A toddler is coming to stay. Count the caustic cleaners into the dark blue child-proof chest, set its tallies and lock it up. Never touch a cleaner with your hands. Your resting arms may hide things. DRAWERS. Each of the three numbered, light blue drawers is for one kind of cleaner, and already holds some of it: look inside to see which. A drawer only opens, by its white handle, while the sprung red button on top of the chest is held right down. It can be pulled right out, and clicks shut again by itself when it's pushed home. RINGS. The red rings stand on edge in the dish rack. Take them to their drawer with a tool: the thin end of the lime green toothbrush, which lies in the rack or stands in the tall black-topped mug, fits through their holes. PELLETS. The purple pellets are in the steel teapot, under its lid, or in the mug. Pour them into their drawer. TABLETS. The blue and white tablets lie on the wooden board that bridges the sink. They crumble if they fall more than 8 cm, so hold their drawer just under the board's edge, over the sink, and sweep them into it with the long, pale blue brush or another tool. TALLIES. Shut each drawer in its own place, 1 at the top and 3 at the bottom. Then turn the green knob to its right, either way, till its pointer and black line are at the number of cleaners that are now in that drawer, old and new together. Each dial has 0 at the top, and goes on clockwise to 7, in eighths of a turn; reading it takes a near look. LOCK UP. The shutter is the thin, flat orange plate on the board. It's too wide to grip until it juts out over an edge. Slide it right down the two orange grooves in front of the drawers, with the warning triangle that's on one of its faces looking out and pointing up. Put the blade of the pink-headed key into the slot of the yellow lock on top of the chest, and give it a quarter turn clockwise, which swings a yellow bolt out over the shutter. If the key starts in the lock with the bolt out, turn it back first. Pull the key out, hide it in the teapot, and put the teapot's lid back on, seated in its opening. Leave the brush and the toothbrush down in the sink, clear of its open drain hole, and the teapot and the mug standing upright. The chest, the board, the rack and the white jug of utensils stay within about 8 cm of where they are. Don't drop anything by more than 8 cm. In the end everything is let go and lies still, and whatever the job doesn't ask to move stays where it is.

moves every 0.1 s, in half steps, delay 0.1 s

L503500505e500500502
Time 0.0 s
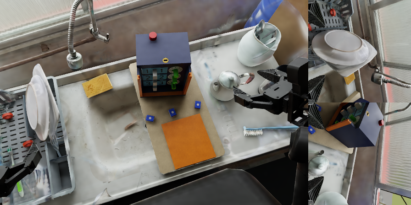C569 R568660334457559569585501553095e591649217 L407661286497558581600499504095e450649173

L510498519502502500500e498502508
L521494538506506500500e497506514
L533490558510508500500e495508521
L543488575514508501500e493508527
L560482589516512500500e491510535
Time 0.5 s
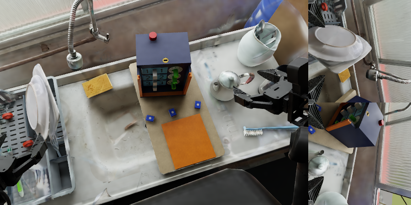C569 R568660334457559569585501553095e591649217 L412659295499553585600499501095e449650176

L572476598517512498500e489512545
L585466608519512499500e487512550
L601460610521514497500e486510554
L613454609522514495500e486508556
L623452603522512495500e486506558
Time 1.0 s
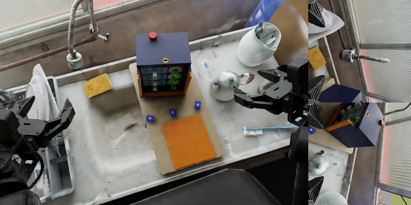C569 R568660334457559569585501553095e591649217 L432652321508538592600498492095e447652188

L631448596522512495500e485504560
L640452584518512492500e484502564
L641456572515510491500e484498564
L642464558511508490500e486496565
L637474544509508490500e485492562
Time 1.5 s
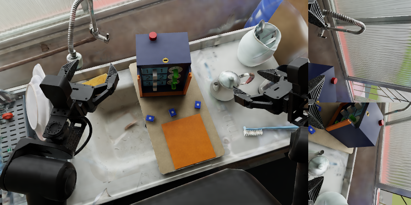C569 R568660334457559569585501553095e591649217 L465639343517521596599493485095e443653203

L632488533504506491500e485490560
L621508520498502493500e485488560
L612522507493502496500e484486558
L595536499490500500500e485484554
L579548491487496503500e486482550
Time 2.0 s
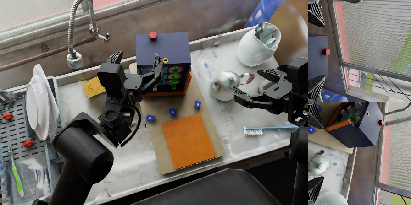C569 R568660334457559569585501553095e591649217 L495640348519521596598485484095e440650217

L562560484484494504500e485482546
L545568478484494508500e484480541
L527574476483492512500e485482537
L513572474484490513500e487482534
L502568474484490513500e488482530
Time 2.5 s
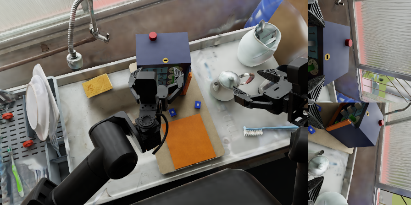C569 R568660334457559569585501553095e591649217 L506657343509536593599488495095e436646227

L492564475486490513500e489484526
L486552480488490514500e491486520
L486546482491492512500e494488517
L489530487494494509500e493492511
L492520492495498505500e494494507
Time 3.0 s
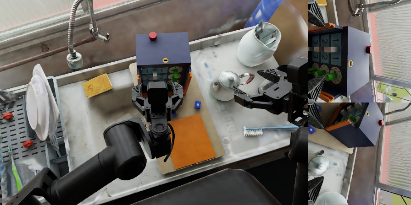C569 R568660334457559569585501553095e591649217 L503671337496546589600498505095e434642233

L495506497e495498503
L496502501
hold
hold
hold
R452494527496476491476 L499502504500500500487
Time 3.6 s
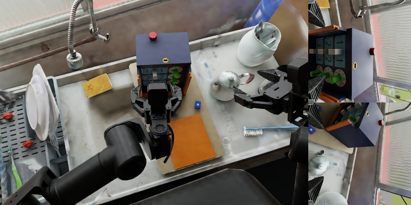C569 R568660334457559569585501553095e592648220 L502672337495547588600500506095e433642233

R404488554494452484475 L500504508500500500487
R387474575497440479460 L500504510500500500477
R388474577495442478466 L500502510502500500483
R390472578495444478460 L499502512502500500477
R393470581497444479468 L501504511500500500484
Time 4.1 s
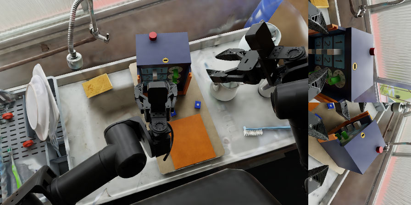C569 R543658346441570541555497584050e605640253 L502673339495547588600500505071e434642234

R393468581497444479471 L501504511500500500477
R395468583497444479483 L500504510500500500484
R392466585497444479484 L499504512500498500478
R390466584497446481489 L498502516500498500484
R398470571498452483486 L498502524500500500490
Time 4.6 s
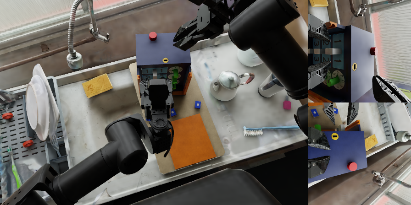C569 R515655363443582504503498600012e595618291 L503675341495547588600500506041e435642235

R408480562498460485490 L496504532
R444508535500478492500 L497502522500500500465
R474528514500494498500 L498500510500500500465
R498540501 L499498504500500500476
R500538498 L500498502500500500487
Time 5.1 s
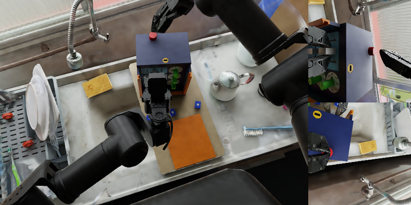C569 R500657373451587490480500598000e572605304 L502676345495548588600500505014e436641237

R499522498 L500500502500500500486
R500510498 L500500502500500500486
R500506498
R500506498
R500506498
R500506498
R500506498
R500506498
R500506498
R500506498
R500506498
R500506498
R500506498
R500506498 L500500490
R500506498 L501500478
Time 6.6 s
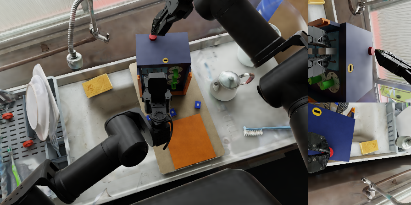C569 R500660373451586490480500598000e571606304 L502675345495548588600500505014e436641237

R500506498 L503502464
R500506498 L502502457
R500506498 L503502453
R500506498 L504504451
R500466498 L504504451
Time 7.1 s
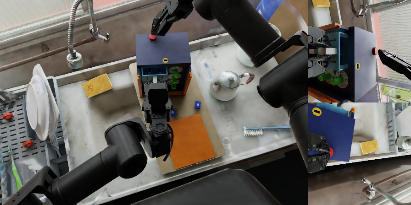C569 R500660373451586490480500598000e571605304 L503675337495547588600500505014e434642233

R500426498 L504504450
R499436504e512468511 L504504468
R500468508e511480507 L501504486
R507494506 L501502494
R501492504 L501502494
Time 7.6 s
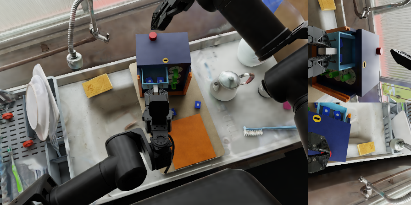C569 R500652372451587489480501598000e572602305 L503676330495547588600500505014e432643229

R501492504 L501502494
R501492504 L501502494
R501496502 L501502496
hold
hold
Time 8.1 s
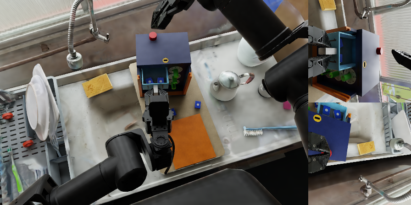C569 R500651373451587490480500598000e574602305 L503676330495547588600500505014e432643229

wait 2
R547506470506490485514 L501502471
R593514443512482470508 L503500445
R616522432515478463511 L504500433
R616526430515478463507 L504500433
R616524430513478464512e604476472 L484520432497492487490e487514429
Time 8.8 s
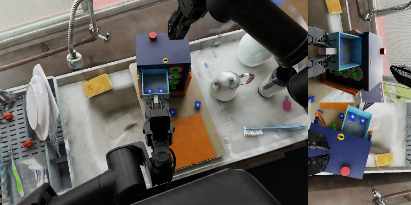C569 R517652362471595493467497594009e589603302 L503676319495548588600500506014e430644222

R619524429514478462509e600464469 L464540431494486476490e480512406
R621518435515480465513 L439566429488478466490
R616518432512482468509 L418576432486472464490
R616526432509488473513 L431570438488476464486
R614532431506494477509e584466443 L432568442487478468486
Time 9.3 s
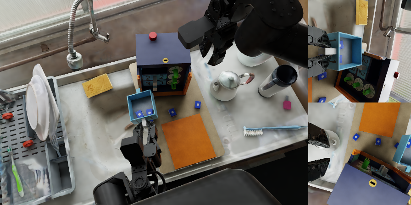C569 R546657345501600503450498586026e612596292 L492688302496555584594474522014e424645202

R615538434504502484509e585462432 L451562457490484475486
R614536438504504493505 L460560469494486482490
R617542436500512500500 L478564488497490489490
R617550434495518503500 L490572500497496495490
R616554438494524509500 L499568512
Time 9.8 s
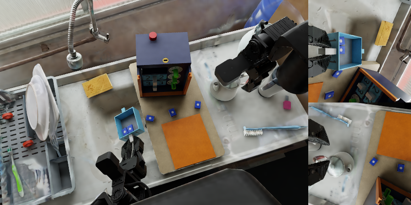C569 R573667330507600507453498588035e632587274 L483704294497561579584459535014e421643190

R616556440492530515500 L501568515
R622556442492532517500 L501540511
R623556444492534517500 L499512506
R624558442489534518500 L499498506
R622558442491534518500 L499496506
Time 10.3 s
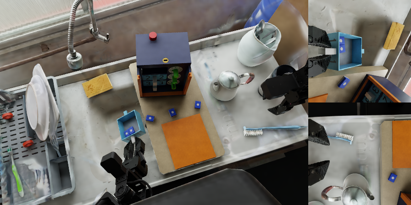C569 R599681316490600501476497597035e642572253 L483715295497561579584459535014e426645191

R612570449493530513500 L499496506
R600582455493524511500e499502506 L499498506
R570604468494512507500e495530536 L499498504
R558624473494504499500
R521580481
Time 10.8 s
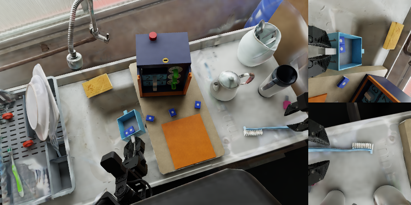C569 R622701308479598501496498600035e643570250 L483715296497561579584459535014e426646191

R505528487
R499504498
R499504498
hold
hold
hold
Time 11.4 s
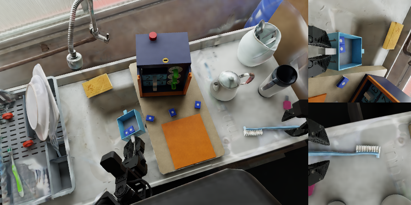C569 R624708306479598499496500600035e642576254 L483715296497561579584459535014e426646191

hold
R504520501
R505540503
R504550499498502500500
R504548499498504501500
R502530499500502502465
R502512499500500500465
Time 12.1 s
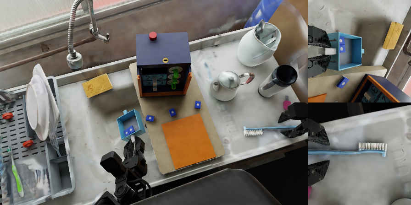C569 R625717306479598500497500600031e641582258 L483715296497561579584459535014e426646191

R500502498500500500474
R500500500500500500491
R500500500500500500492
R500500500500500500493
R487450495500500500493 L503506505504502526490
R473398491 L506510510509506554490
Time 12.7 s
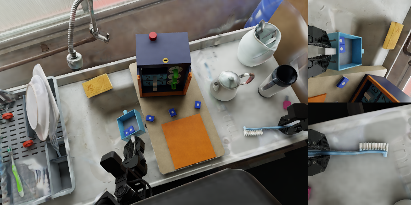C569 R624717305479598499497500600008e641581258 L482715296494560580586462535014e427646192

R450394502502514499493 L517518508507508562490
R429416503503528497493 L515520508507508562490
R390450495500538500493 L511512505504504534490
R373472497500548498493 L507508498500502508490
R359482496500548500493
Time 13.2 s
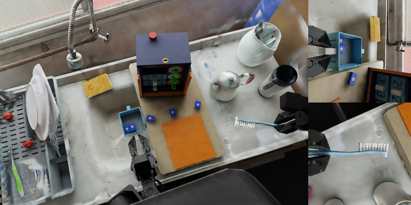C569 R608699303483598503523501597008e642571251 L484717299475548584596499529014e437651198

R352480500502548500493
R361482503502544500493
R406486505501522502493
R411490503501522502493
R442494500500522498493
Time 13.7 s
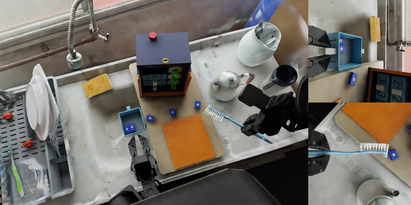C569 R579696301487599509558500581008e639582263 L484717298475548584596499529014e437651198

R415494495500522502493
R392496494500536500493
R365500481500534502493
R367506473500530502493e443594546
R367508463497528503493e435604537
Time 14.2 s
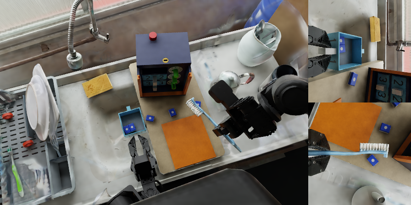C569 R555695300492599514580498560008e630595275 L484717298475548584596499529014e437651198

R363512456495530505493
R364510458495528503493
R363506462497528503493
R401522469497518503493
R438538476497508503493
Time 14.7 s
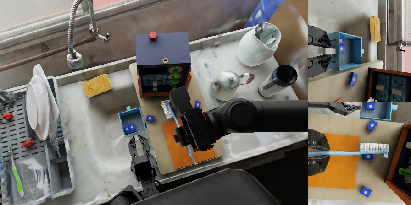C569 R524698293495599515593499536008e611617282 L484717298475548584596499529014e437651198

R479526493
R493508494e494498507
Re500492506
R501498504
R501496504
